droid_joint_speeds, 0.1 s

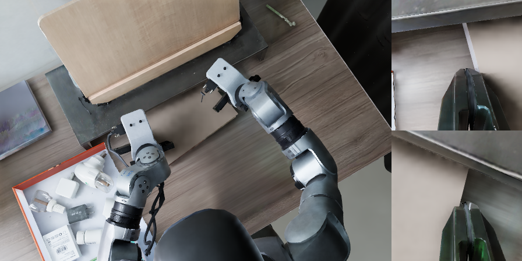R joints -45 -34 11 13 16 62 26, 361 -198 20, 53 18 -83, 37 -93 4, 0. L joints -53 13 -36 15 -71 45 60, 353 20 18, 63 -2 -78, -9 -99 -5, 0. Camera 90 13 975, 22 -11 -97, -46 -89 0

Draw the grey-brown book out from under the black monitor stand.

[0.28, -0.10, -0.17, -0.44, 0.05, 0.23, -0.01, 1.00, 0.14, 0.09, -0.07, -0.35, -0.04, 0.13, -0.01, 1.00]
